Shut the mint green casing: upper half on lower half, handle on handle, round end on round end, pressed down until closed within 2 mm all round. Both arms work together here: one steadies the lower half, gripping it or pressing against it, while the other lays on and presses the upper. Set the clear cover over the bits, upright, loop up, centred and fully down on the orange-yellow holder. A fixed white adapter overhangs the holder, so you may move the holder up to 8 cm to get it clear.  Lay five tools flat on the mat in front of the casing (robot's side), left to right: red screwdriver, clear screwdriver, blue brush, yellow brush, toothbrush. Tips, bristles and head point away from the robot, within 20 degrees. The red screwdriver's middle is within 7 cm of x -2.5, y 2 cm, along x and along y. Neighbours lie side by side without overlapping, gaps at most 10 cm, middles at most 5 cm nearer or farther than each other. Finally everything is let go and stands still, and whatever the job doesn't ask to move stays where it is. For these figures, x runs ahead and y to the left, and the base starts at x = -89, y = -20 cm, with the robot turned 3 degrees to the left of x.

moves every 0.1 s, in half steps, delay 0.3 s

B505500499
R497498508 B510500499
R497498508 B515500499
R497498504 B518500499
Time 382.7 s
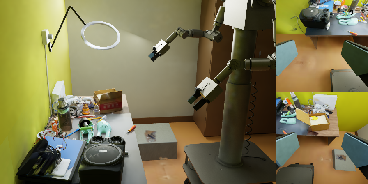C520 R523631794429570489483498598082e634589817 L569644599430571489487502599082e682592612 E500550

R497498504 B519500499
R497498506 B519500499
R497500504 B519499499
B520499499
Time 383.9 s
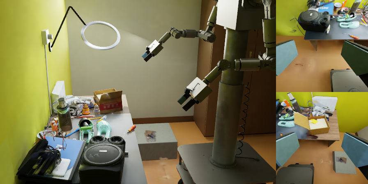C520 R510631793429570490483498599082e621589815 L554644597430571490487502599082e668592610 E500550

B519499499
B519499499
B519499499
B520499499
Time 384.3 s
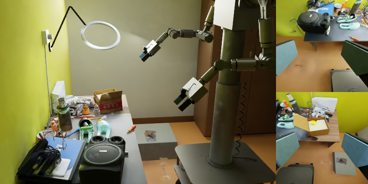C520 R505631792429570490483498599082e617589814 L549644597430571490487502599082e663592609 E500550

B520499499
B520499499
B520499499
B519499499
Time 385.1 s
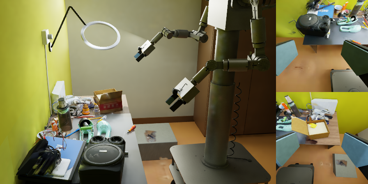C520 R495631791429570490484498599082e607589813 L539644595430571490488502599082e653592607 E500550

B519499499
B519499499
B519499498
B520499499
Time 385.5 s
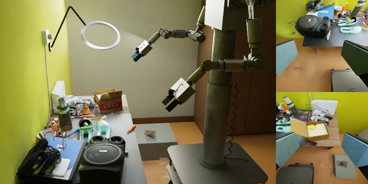C520 R490631791429570490484498599082e602589812 L533644595430571490488502599082e648592607 E500550

B520498499
B520498499
B520499499
B519499499
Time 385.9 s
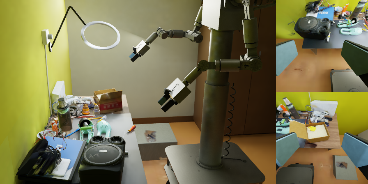C520 R485631790429570490484498599082e597589812 L528644594430571490488502599082e643592606 E500550

B519499499
B519499499
B519499499
B519499499
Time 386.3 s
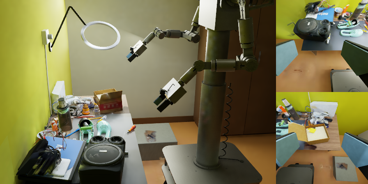C520 R480631790429570490484498599082e592589811 L523644594430571490488502599082e637592605 E500550

B519499499
B519499499
B520499499
B520499499
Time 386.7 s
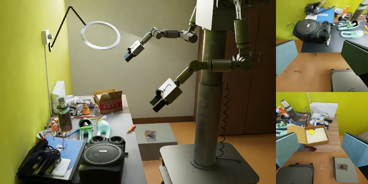C520 R475631790429570490484498599082e587589810 L518644593430571490488502599082e632592605 E500550

B520499499
B519499499
B519499498
B519499499
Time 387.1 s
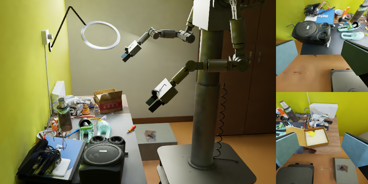C520 R470631789429570491485498599082e582589810 L512644593430571490488502599082e627592604 E500550

B519499499
B520499499
B520499499
B520498499
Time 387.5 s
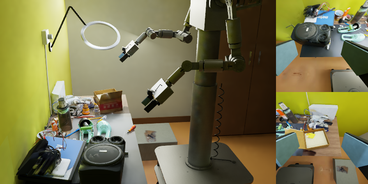C520 R466631789429570491485498599082e578589809 L507644592430571491489502599082e622592603 E500550

B519498499
B519499499
B519499499
B519499499
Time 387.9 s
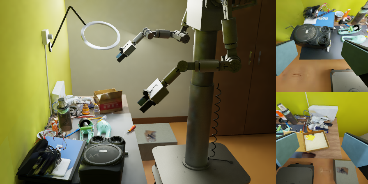C520 R461631788429570491485498599082e573589808 L502644592430571491489502599082e616592603 E500550

B519499499
B519499499
B519499498
B520499499
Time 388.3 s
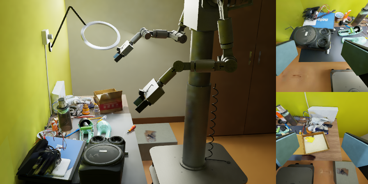C520 R456631788429570491485498599082e568589808 L497644592430571491489502599082e611592602 E500550

B520499499
B520499499
B520499499
B519499499
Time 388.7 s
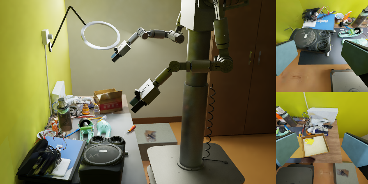C520 R451631788429570491485498599082e563589807 L492644591430571491489502599082e606592601 E500550

B519499499
B519499499
B519499499
B519499499
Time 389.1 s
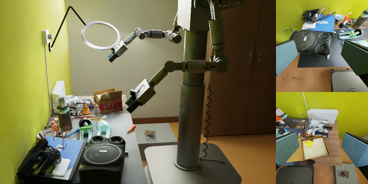C520 R446631787429570491485498599082e558589807 L486644591430571491489502599082e601592601 E500550

B519499499
B519499498
B520499499
B520499499
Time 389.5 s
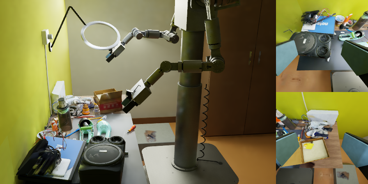C520 R441631787429570491486498599082e553589806 L481644590430571491489502599082e596592600 E500550

B520498499
B520498499
B519499499
B519499499
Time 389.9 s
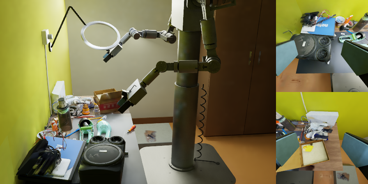C520 R436631786429570491486498599082e548589806 L476644590430571491490502599082e590592599 E500550

B519499499
B519499499
B519499499
B519499499
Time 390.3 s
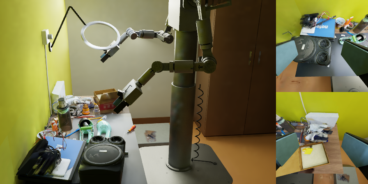C520 R431631786429570491486498599082e543589805 L471644589430571491490502599082e585592599 E500550

B519499499
B520499499
B520499499
B520499498
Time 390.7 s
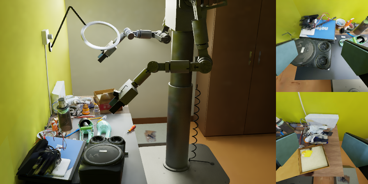C520 R426631786429570492486498599082e539589805 L465644589430571491490502599082e580592598 E500550

B520499498
B519499499
B519499499
B519499499
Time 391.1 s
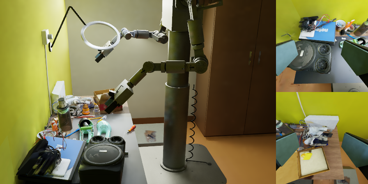C520 R421631785429570492486498599082e534589804 L460644589430571492490502599082e575592598 E500550

B519499499
B519499499
B519499499
B519499499
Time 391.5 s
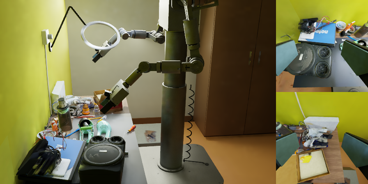C520 R416631785429570492486498599082e529589803 L455644588430571492490502600082e569592597 E500550

B520499499
B520499499
B520499499
B520499499
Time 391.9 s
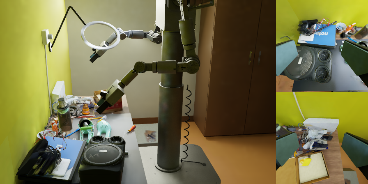C520 R412631785429570492487498599082e524589803 L450644588430571492490502600082e564592596 E500550

B519498499
B519498499
B519499499
B519499499
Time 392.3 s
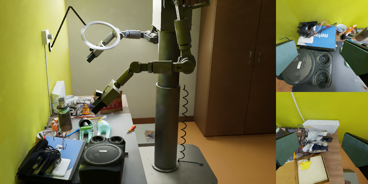C520 R407631784429570492487498599082e519589802 L444644587430571492491502600082e559592596 E500550

B519499499
B519499499
B519499499
B520499499
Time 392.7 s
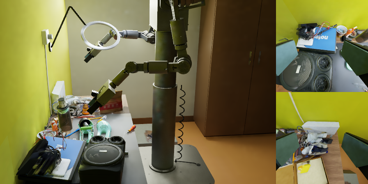C520 R402631784429570492487498599082e514589802 L439644587430571492491502600082e554592595 E500550

B520499499
B520499499
B520499499
B519499499
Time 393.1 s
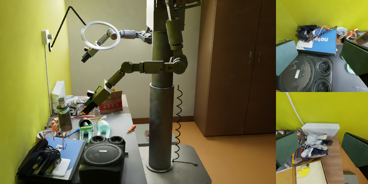C520 R397631784429570492487498599082e509589802 L434644587430571492491502600082e549592595 E500550

B519499499
B519499499
B519499499
B519499498
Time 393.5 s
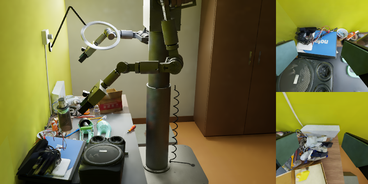C520 R392631783429570492487498599082e504589801 L429644586430571492491502600082e543592594 E500550

B519499498
B519499499
B520499499
B520499499
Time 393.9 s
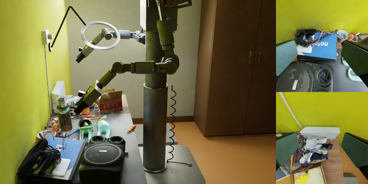C520 R387631783429570493487498599082e500589801 L423644586430571492491502600082e538592594 E500550

B520499499
B520499499
B519499499
B519499499
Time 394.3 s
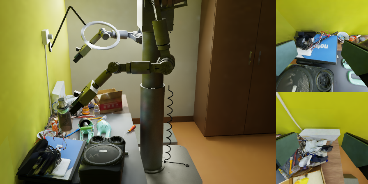C520 R382631783429570493488498599082e495589800 L418644586429571493491502600082e533592593 E500550

B514499499
B509499499
B505499500
hold
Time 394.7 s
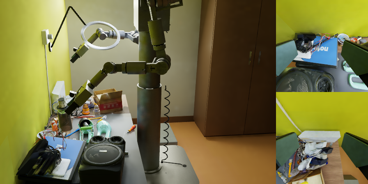C520 R377631783429570493488498599082e490589800 L413644585429571493492502600082e528592593 E500550

hold
hold
R505512487500492500460 L507510513496508496465
R511524471500484500460 L515520528495516493465
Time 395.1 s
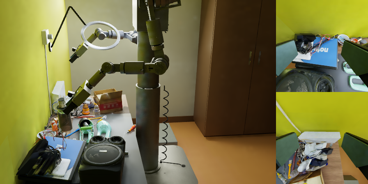C520 R376631783429570493488498599082e489589800 L412644585429571493492502600082e527592592 E500550

R519540454500474498460 L527534545491528489480
R525554438500466498460e492488557 L538546560488536483495
R528564431500460498463e481482564 L543554571486542480500
R532570429504456496481 L544558577486548480500
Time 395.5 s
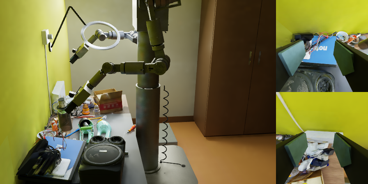C520 R378636776430570484476498597037e489589803 L415648591432574498504507600050e527591589 E500550

R532572425502456496500 L546560577484548478500
R531572423502454498500e425458542 L546558577484546478500
R528568429502456500500 L544556579486548480500
R528568427502456498500 L544558577484548480500
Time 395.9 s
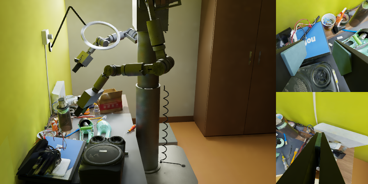C520 R385651758441571461446500584000e482584812 L426661608447584510540514591049e524591584 E500550

R528568427504456498500 L544558577484548478500
R528568425504454500500 L544558579484548478500
R526568424504452500500 L542558577484548480500
R527574437506458501500e496538333 L542560579486548478500
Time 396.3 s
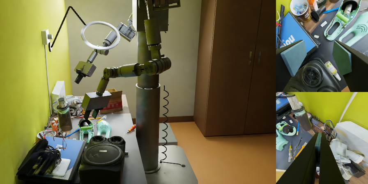C520 R393666741458571444421501561000e464576809 L436675625468593515572514568049e514590585 E500550

R515540433502458504500e498546387 L520532542491526489500
R523532420504458504500e502552406 L518540542491526489500e483548544
R515532451502472502500 L521536532493522491500e496552540
R524538448504472504500 L521540547493526489500
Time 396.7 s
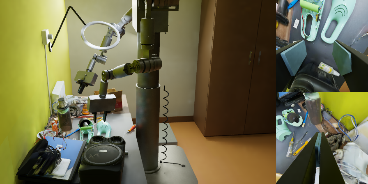C520 R398679729474572436408501539000e455576789 L444685640486598513591508541049e502593594 E500550

R516536463502480500500 L519536530493522489500
R500518484494490495500e488534477 L501510512
R515534469502484502500e504542458 L510532521495518493500e498542536
R515534469504482502500 L512532519495518493500e502548538
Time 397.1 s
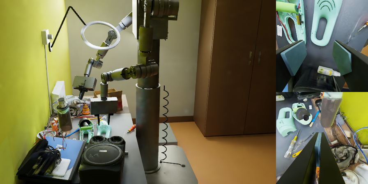C520 R403685717487572432402500519000e454585778 L450693648496600509597502522049e499602601 E500550

R506516485496490496500 L503510510
R517534470502484504500 L514534522495516491500
R518532468502482502500 L514532522495516491500
R503516486497490494500 L499510508
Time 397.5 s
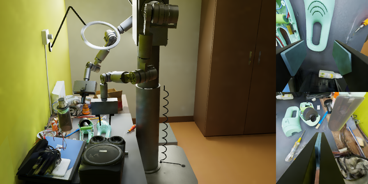C520 R404689713493572431401501511000e453592772 L451696650500600506599499515049e498611606 E500550

R519534470502484502500 L503518508498508498500e504546517
R520536468500482500500 L503518508498508498500e506548519
R533540457500480504500e511552475 L507522513498508496500
R519536472502484504500 L505520509498508496500
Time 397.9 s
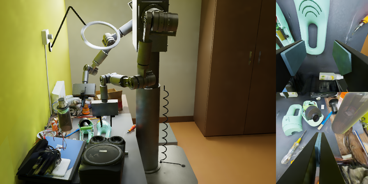C520 R406695708500573432400499499000e451599769 L453701652505600502600495506049e497619608 E500550

R503518486497488494500 L500508502
R516530478498486498500 L496504502
R518532478500486498500 L498506502
R523536470498482498500 L500506502e503554508
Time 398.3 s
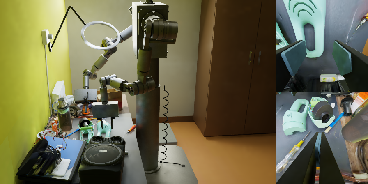C520 R412700701509572431401500487000e452607765 L454703653507600501600493502049e496628611 E500550

R528536467498482500500 L500506502e503554510
R523532474498484498500 L500496502
R509520487500490500500 L500490498
R500508496 L500486498
